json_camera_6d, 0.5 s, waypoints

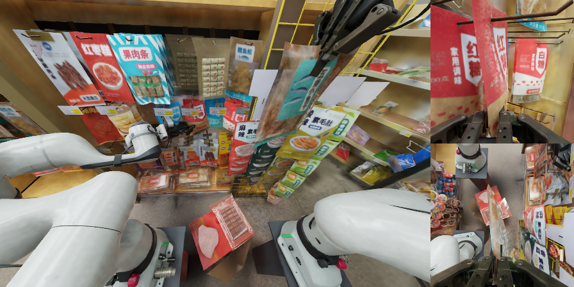R 207 -155 249, -20 72 67, -10 -69 72, 4. L -122 -114 735, 86 -32 41, 51 55 -66, 15. Camera 1217, 3 -72 -70
{"right": {"position": [0.207, -0.155, 0.249], "rotation": [-0.975, -0.081, -0.209, -0.096, -0.692, 0.716], "gripper": 0.004}, "left": {"position": [-0.122, -0.114, 0.735], "rotation": [0.018, -0.771, -0.637, 0.514, 0.553, -0.656], "gripper": 0.015}}

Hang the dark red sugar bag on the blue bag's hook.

{"right": {"position": [0.207, -0.154, 0.249], "rotation": [-0.974, -0.081, -0.209, -0.096, -0.692, 0.716], "gripper": 0.000}, "left": {"position": [-0.136, -0.067, 0.683], "rotation": [0.148, -0.842, -0.518, 0.343, 0.535, -0.772], "gripper": 0.000}}
